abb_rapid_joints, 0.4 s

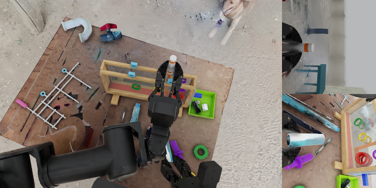R joints -10 -61 67 -130 -65 9 -30, 280 -41 66, 52 57 -64, 48 -81 -33, 29. L joints -13 20 -55 -113 19 11 68, 497 51 254, 99 17 -1, 17 -99 1, 18. Camera 151 5 845, 37 15 -92, 37 -93 0
T_ROB_R: MoveAbsJ [-10.5,-61.1,66.8,-130.5,-65.3,8.7,-29.6], vmax, fine, tool0;
T_ROB_R: g_MoveTo 28.5;
T_ROB_L: MoveAbsJ [-13.5,19.9,-54.6,-112.8,19.0,11.0,68.3], vmax, fine, tool0;
T_ROB_L: g_MoveTo 18.1;

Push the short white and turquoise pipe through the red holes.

T_ROB_R: MoveAbsJ [-9.7,-59.2,62.4,-123.4,-78.5,0.5,-17.8], vmax, fine, tool0;
T_ROB_R: g_MoveTo 0.0;
T_ROB_L: MoveAbsJ [-13.9,20.2,-54.9,-112.7,19.2,10.9,68.5], vmax, fine, tool0;
T_ROB_L: g_MoveTo 0.0;
